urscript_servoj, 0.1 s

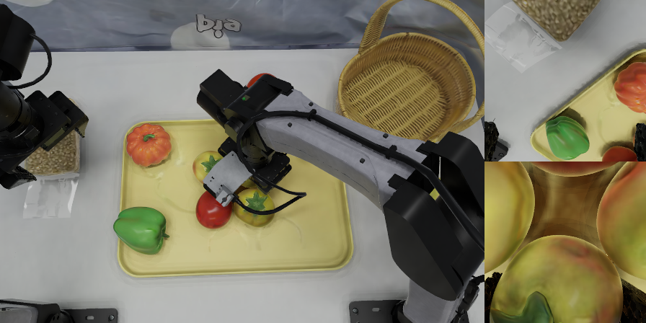R joints 44 115 85 -60 0 -92, 269 -41 44, -1 -1 -100, 71 71 -1, 69. L joints -7 89 82 -83 0 -54, 263 268 172, 0 -1 -100, 72 -69 0, 93. Camera 55 -7 721, 32 -2 -95, -3 -100 1
servoj([0.7622, 2.0147, 1.4844, -1.0468, 0.0001, -1.5998]) # right
rq_move(67) # right
servoj([-0.1274, 1.5451, 1.4256, -1.4450, 0.0066, -0.9423]) # left
rq_move(1) # left

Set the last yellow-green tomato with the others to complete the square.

servoj([0.7641, 2.0222, 1.4699, -1.0259, 0.0038, -1.6035]) # right
rq_move(81) # right
